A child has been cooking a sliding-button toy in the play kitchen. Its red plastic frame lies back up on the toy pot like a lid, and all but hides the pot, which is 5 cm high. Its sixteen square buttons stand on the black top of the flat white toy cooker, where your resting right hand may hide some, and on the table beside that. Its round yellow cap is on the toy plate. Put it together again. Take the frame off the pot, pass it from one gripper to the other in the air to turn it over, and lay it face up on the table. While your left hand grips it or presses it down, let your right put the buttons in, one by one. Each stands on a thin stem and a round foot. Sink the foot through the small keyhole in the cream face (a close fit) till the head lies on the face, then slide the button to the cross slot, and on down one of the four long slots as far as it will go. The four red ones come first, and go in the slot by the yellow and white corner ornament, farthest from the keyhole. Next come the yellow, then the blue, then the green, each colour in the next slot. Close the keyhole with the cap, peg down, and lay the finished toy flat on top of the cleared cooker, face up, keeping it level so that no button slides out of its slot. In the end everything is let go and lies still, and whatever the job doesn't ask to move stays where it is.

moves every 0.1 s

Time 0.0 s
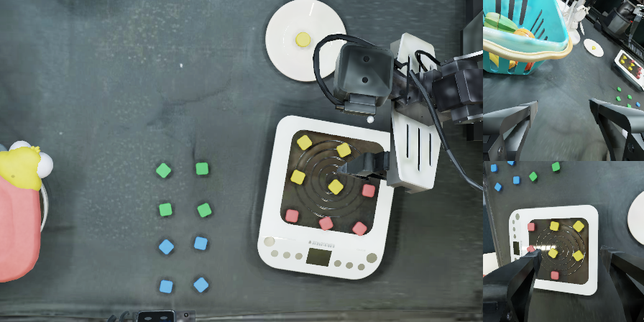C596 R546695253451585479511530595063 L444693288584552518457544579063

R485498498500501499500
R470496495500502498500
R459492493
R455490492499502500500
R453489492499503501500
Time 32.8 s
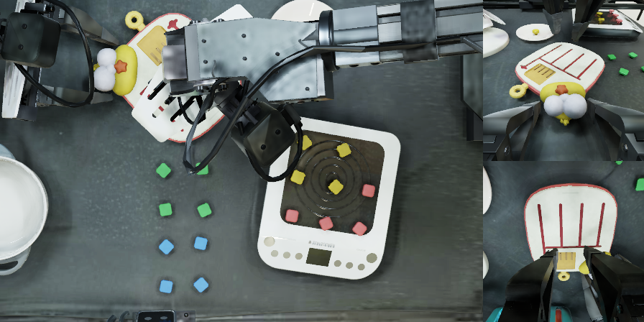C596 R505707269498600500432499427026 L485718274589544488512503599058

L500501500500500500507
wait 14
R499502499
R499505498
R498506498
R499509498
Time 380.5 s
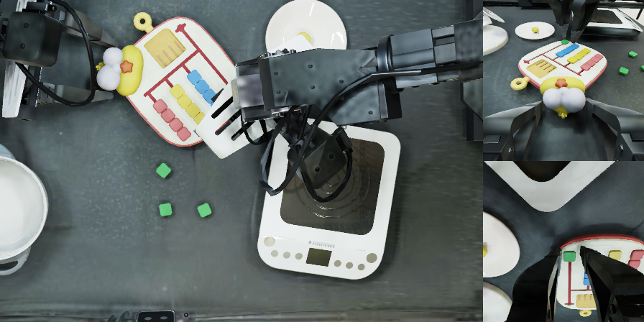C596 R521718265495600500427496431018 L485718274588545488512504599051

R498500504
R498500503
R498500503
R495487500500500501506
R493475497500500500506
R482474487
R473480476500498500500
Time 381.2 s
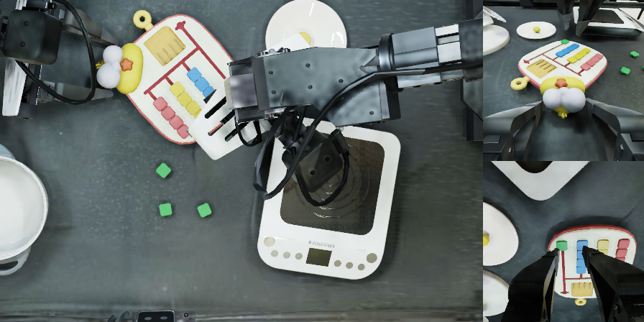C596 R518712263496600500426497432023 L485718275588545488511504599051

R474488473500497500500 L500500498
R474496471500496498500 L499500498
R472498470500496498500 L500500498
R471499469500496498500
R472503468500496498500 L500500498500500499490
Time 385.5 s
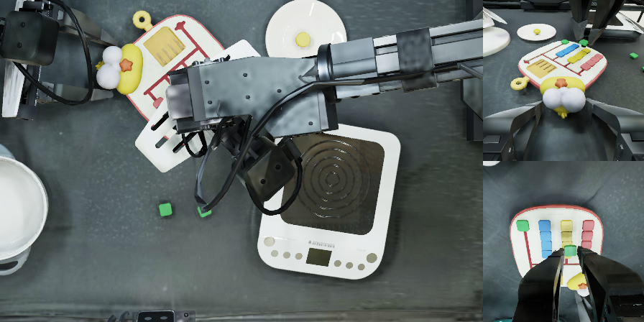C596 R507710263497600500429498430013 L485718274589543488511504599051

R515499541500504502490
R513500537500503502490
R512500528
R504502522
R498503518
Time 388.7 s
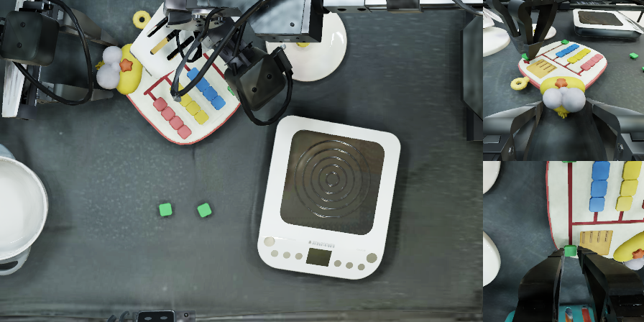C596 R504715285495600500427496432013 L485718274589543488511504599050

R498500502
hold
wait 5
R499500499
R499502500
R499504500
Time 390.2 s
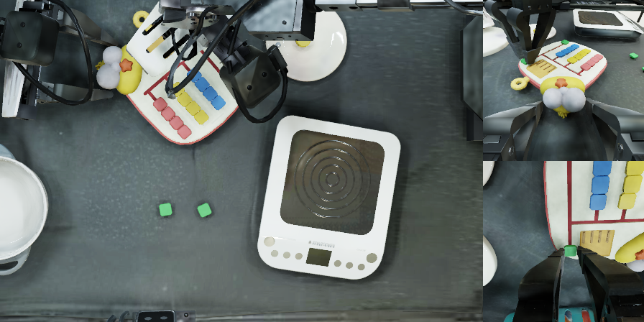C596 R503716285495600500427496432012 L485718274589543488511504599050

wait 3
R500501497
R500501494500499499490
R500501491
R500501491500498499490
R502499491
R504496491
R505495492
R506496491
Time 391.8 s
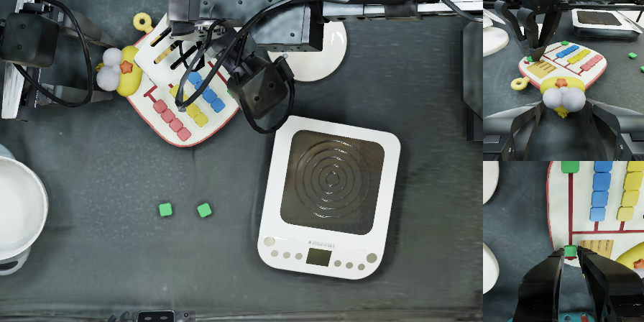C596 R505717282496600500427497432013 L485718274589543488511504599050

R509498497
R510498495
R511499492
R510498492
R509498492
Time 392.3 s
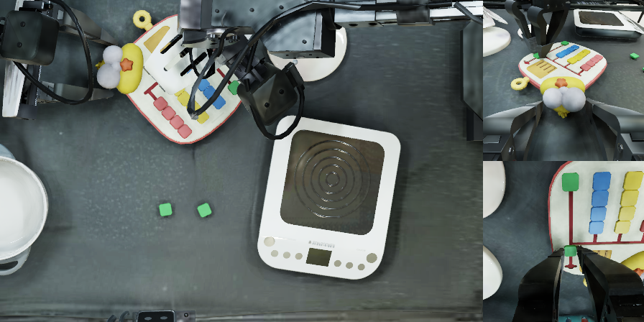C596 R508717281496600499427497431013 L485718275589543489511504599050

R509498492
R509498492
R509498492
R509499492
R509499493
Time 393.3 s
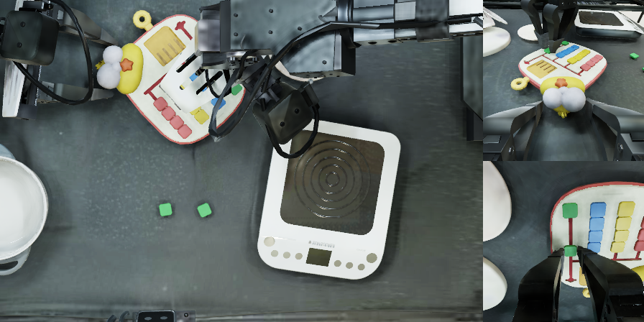C596 R512717276496600499427497432013 L485718275589543489511504599050

R507498492
R507498492
R508498491
R507498492
R507498492
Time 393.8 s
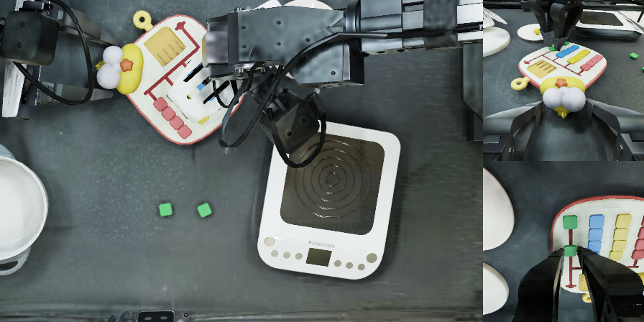C596 R514717274496600499427497432013 L485718275589543489511504599050

R508498491
R507498491
R507498491
R508498490
R506498491
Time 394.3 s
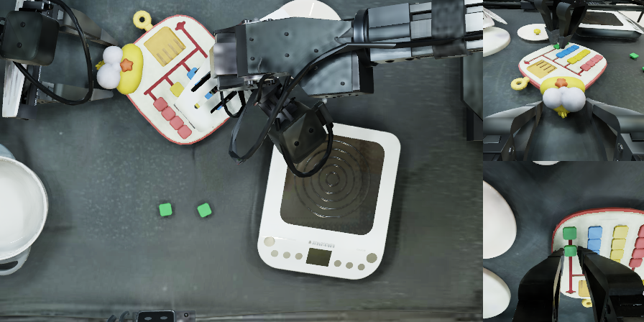C596 R516717271497600499427497432013 L485718275589543489511504599050

R507499492
R506499493
R506499494
R505499495
R504499496
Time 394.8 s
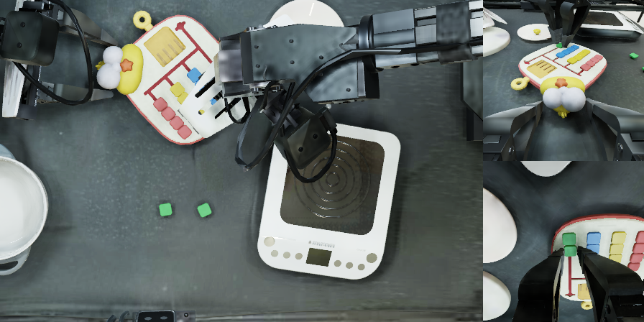C596 R517717270496600500427497432013 L485718274589543489511504599050

R503498496
R504499496
R504499496
R502499497
R502499498
hold
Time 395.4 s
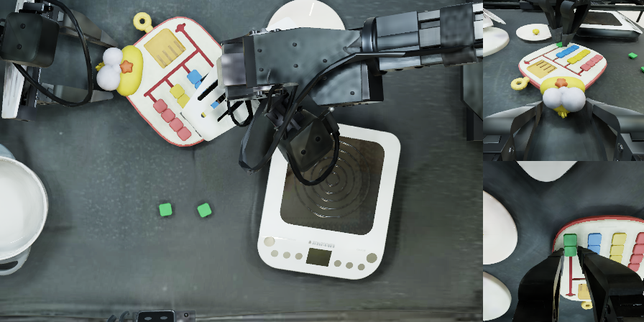C596 R517717269496600500427497432013 L485718274589543488511504599050

hold
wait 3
R501500500500500500514
R501500500500500500506
hold
R498500502
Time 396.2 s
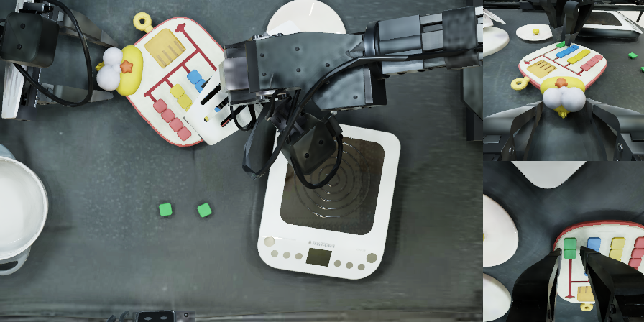C596 R518717268496600500428497431018 L485718274589543488511504599050

R498500503
R498499503
R498499502
R498487496500501500513
R496473491500501500513
R493474477500504501507
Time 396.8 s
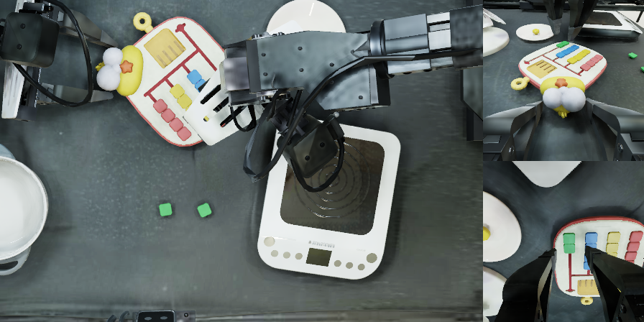C596 R518713267497600500425498434030 L485718274589543488511504599050

R491484465500506500500
R490491457500507500500
R493497470500504499500
R493500471500505499500
R491502468500508498500
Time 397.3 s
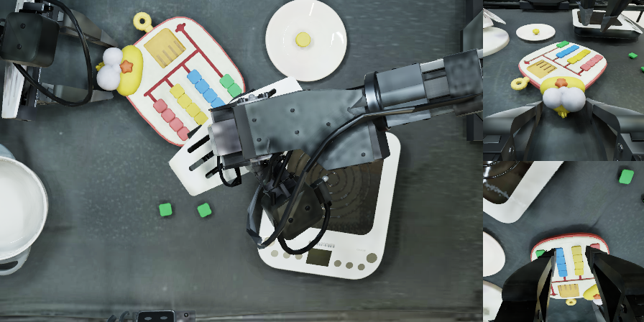C596 R515709253497600500418498443030 L485718274589543488511504599050

R490502459500509498500
R493502467500505499500
R494504467500505499500
R492505466500507499500
R491506464500508499500
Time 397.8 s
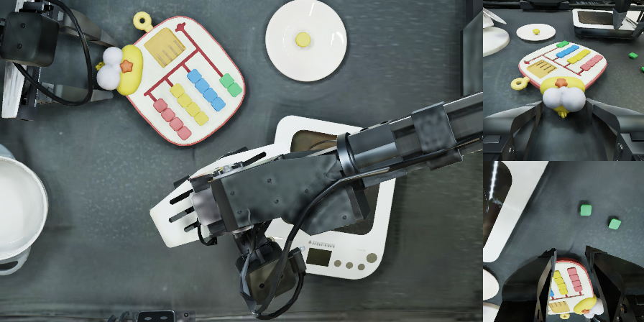C596 R513710239499600500411499454030 L485718274589543488511504599050

R493504470500504499500
R495511481
R496515490
R496517493
R497516494
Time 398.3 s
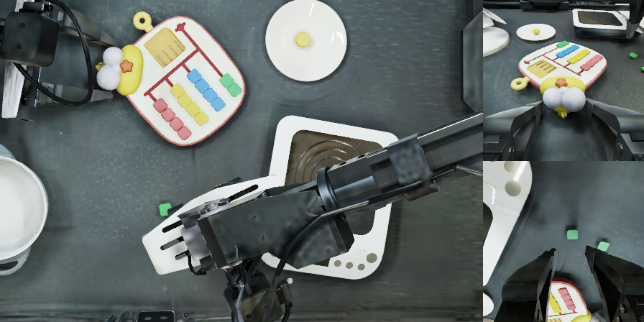C596 R511714233500600500410500456030 L485718274589543488511504599050

R498515494500500500500
R499511495
R500510496
R500510497
R501511498
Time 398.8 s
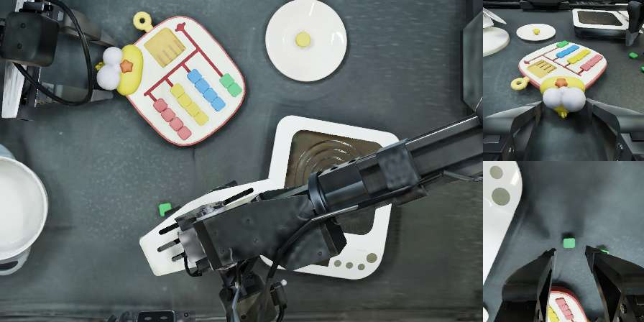C596 R511718232499600500410499457030 L485718274589543488511504599050

R501512498
R502510498
R502507498
R502505498
R502504498
R502504498
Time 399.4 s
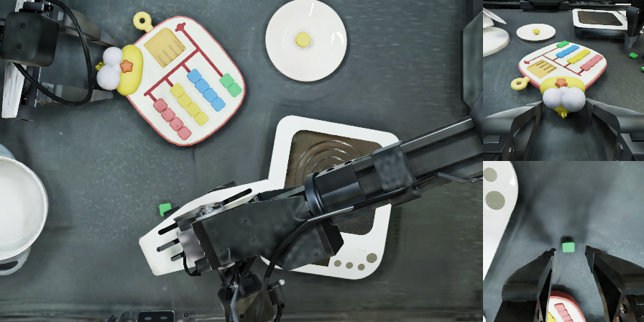C596 R510720232499600500410499457030 L485718274589543488511504599050

R502504498
R502503499
R501502500
R501502501
hold
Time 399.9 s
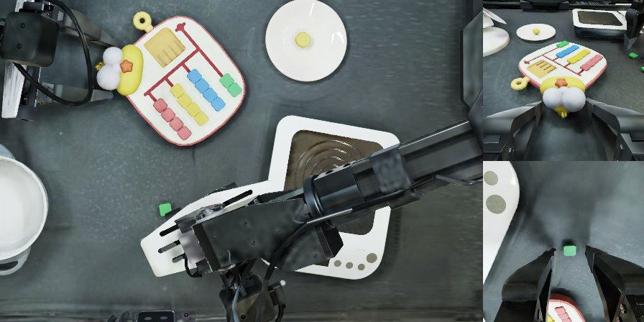C596 R511721231500600500410500456030 L485718274589543488511504599050

hold
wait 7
R500500499500500500470
R500500499500500500470
R500500500500500500483
R500500500500501500488
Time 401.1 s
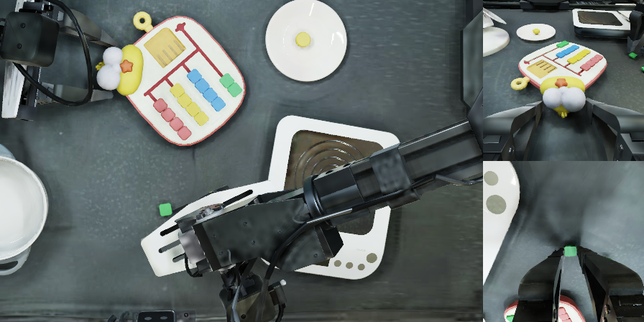C596 R511721231500600500410500457013 L485718274589543488511504599050

R500500500500500500488
R500499499499500500488
R500495500
R499490501
R499475505
R497460508
R495462521499497503490
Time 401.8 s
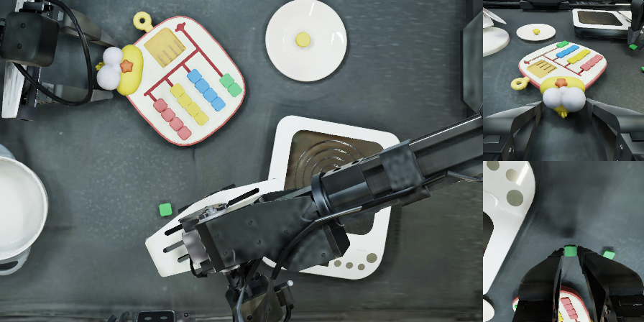C596 R513715233502600501411502455013 L485718274589543488511504599050

R494472534499495504490
R495482540499495503490
R497489543500494503490
R499492543500493503490
R499493544500493503490
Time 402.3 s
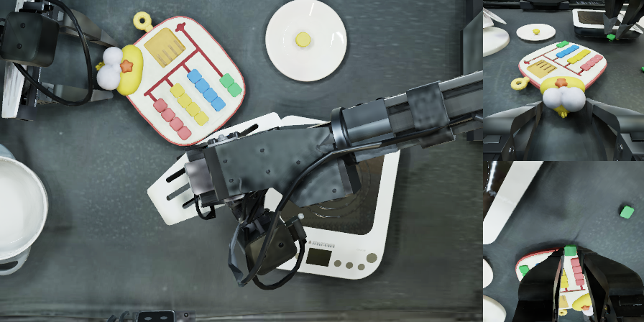C596 R512711249499600500416500445013 L485718274589543488511504599050

R499494545500493503490
R500495546500493503490
R500495545500493502490
R499496545500494502490
R498496542500494502490
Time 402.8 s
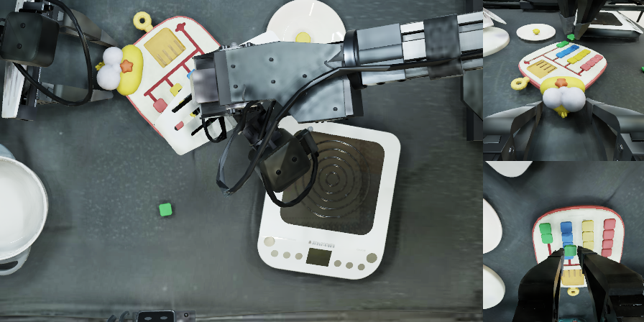C596 R512711267498600500424498435013 L485718274589543488511504599050

R498496537500495502490
R499496528500497502490
R495499521
R493501516
R492502515
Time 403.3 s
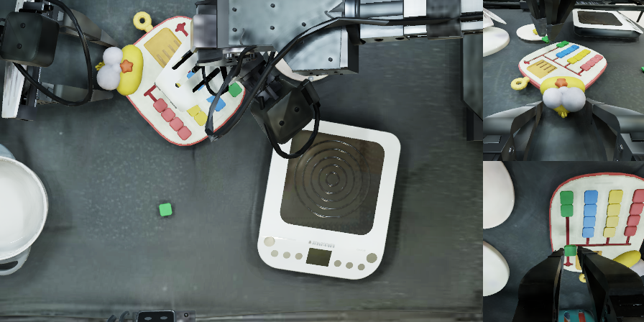C596 R511711277496600500427497432013 L485718274589543488511504599050

R490502513
R492501510
R492501509
R492502509
R491503509
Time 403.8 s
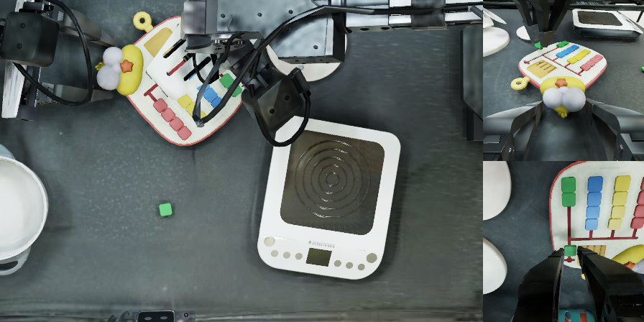C596 R508713279497600500427497432013 L485718274589543488511504599050

R492503509
R493502508
R494500507
R495499505
R496498505
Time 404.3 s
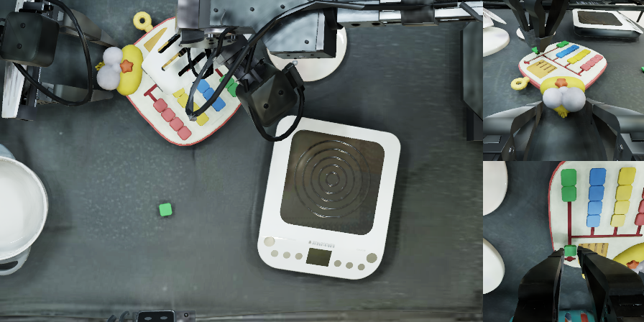C596 R507714281496600500427497432013 L485718274589543488511504599050

R496498504
R497498504
R498499502
hold
hold
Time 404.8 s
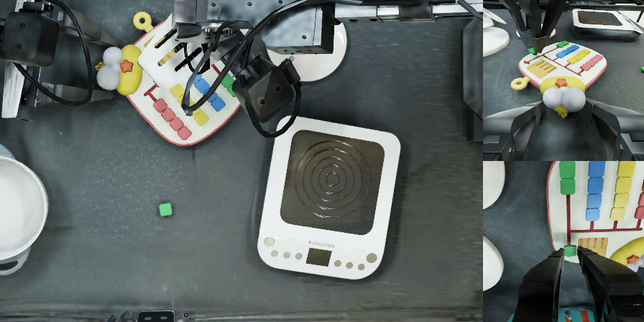C596 R506713282496600500427497432013 L485718274589543488511504599050

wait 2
R499501503
R498502505
R498503505
R496502505
R496502505
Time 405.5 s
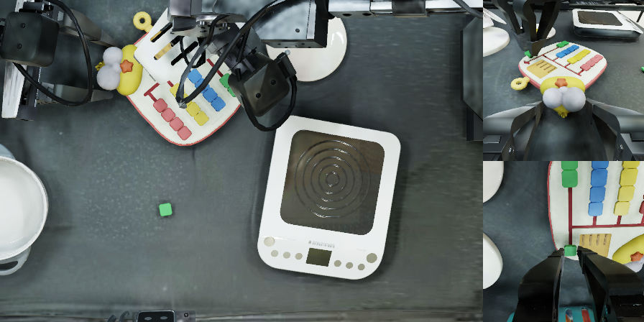C596 R505714283496600500427497432013 L485718274589543488511504599050

R497501504
R499501503
R499501502
hold
hold
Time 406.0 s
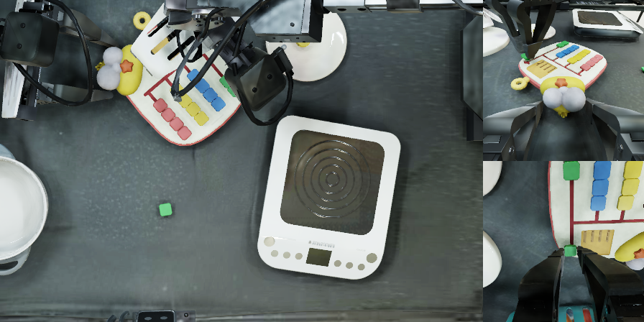C596 R504715285496600500427497432013 L485718274589543488511504599050

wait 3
R498501500
R497502500
R497503500
R498503500
R498504500
R499505500
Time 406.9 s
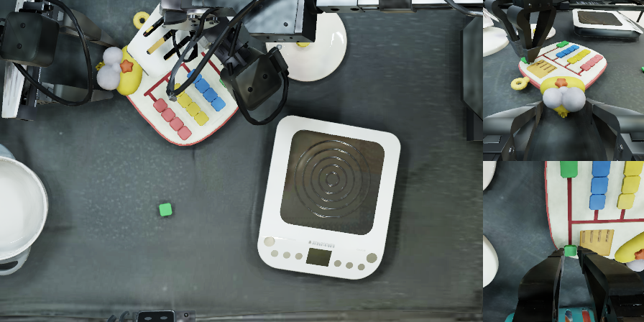C596 R504716285496600500427497432013 L485718274589543488511504599050

R499504499
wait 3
R501500497500499500490
R502499495
R503497492500498501490
R503496491
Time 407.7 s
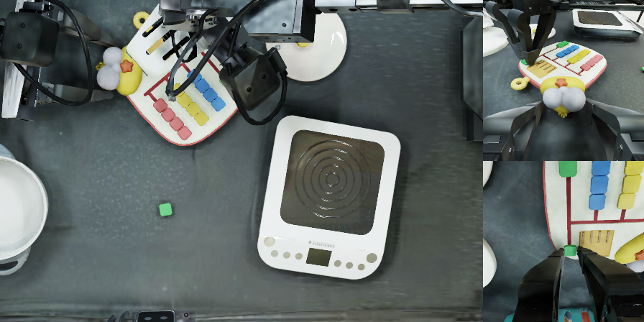C596 R503717285495600500427496432013 L485718274589543488511504599050

R504496490
R505496489
R507497489
R508498489500500500490
R508498490
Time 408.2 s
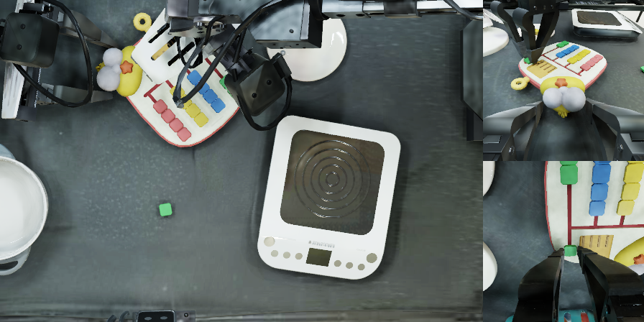C596 R504717283494600500427496432013 L485718274589543488511504599050

R508499491
R508499495
R509499495
R510499495
R511499494
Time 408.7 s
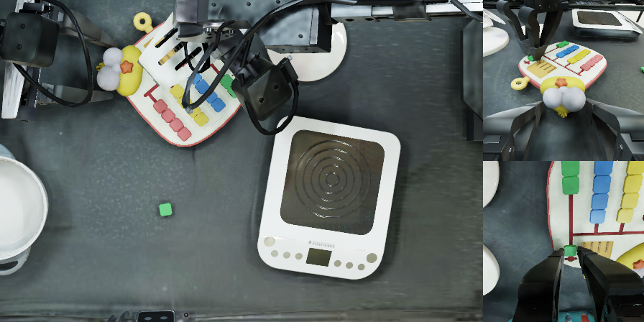C596 R506717282494600500427495432013 L485718274589543488511504599050

R512499492
R511499491
R511500492
R511499492
R511499492
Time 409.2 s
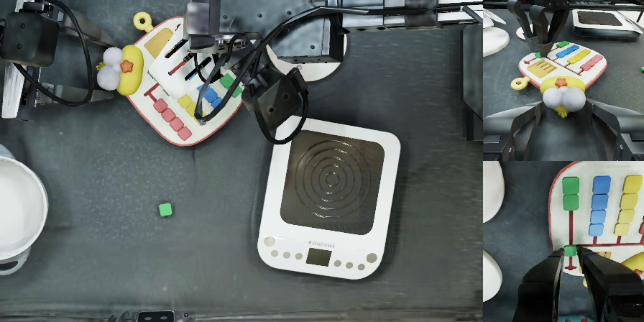C596 R508717279494600499427495432013 L485718274589543488511504599050

R511499492
R511499492
R510499493
R509499492
R510499491
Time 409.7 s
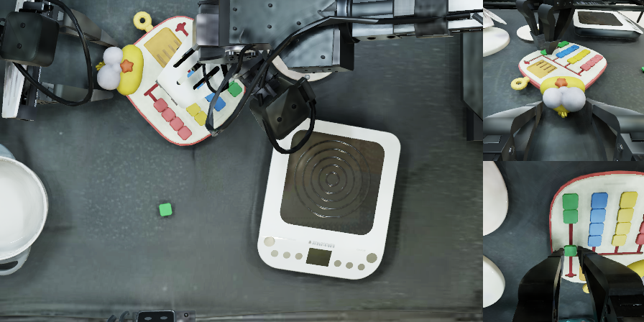C596 R511717277494600499427495432013 L485718274589543488511504599050

R509500492
R509499492
R509499491
R508499490
R508499490
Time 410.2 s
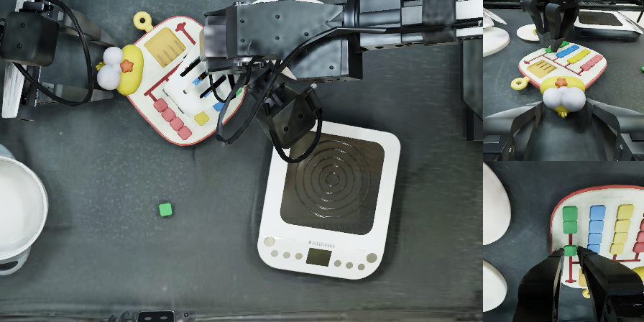C596 R512717275494600500427495432013 L485718274589543488511504599050

R508499489
R508499489
R508499490
R509500491
R508500493
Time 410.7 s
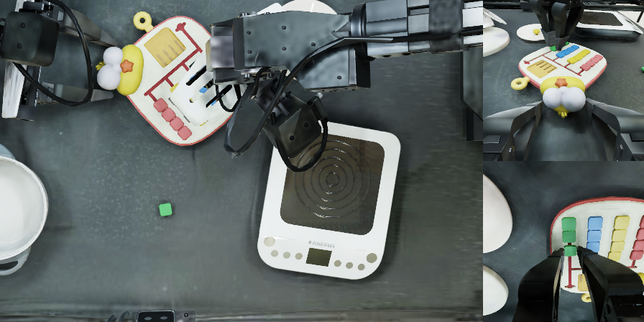C596 R514717273494600500427496432013 L485718274589543488511504599050

R506500494
R505500495
R505499495
R506500495
R505499495
R503499496
